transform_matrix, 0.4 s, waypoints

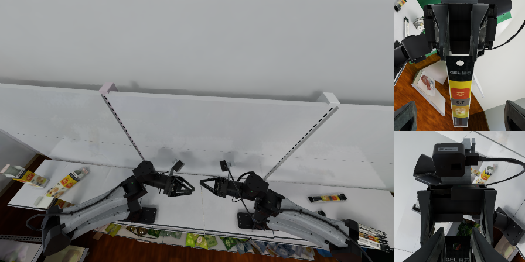R 85 -27 298, 17 99 -3, 41 -10 -91, 24. L 59 26 281, -22 -97 -2, -41 8 91, 75. Camera -121 -12 882, 62 3 -78, 5 -100 0
right matrix: 0.896 0.411 0.169 0.085 -0.141 -0.097 0.985 -0.027 0.422 -0.906 -0.028 0.298; gripper: 0.024
left matrix: 0.883 -0.413 -0.223 0.059 -0.209 0.078 -0.975 0.026 0.420 0.908 -0.017 0.281; gripper: 0.075

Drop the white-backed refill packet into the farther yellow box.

right matrix: 0.895 0.413 0.169 0.085 -0.141 -0.097 0.985 -0.027 0.423 -0.906 -0.029 0.298; gripper: 0.021
left matrix: 0.879 -0.406 -0.252 0.042 -0.240 0.081 -0.967 -0.019 0.413 0.910 -0.026 0.277; gripper: 0.076
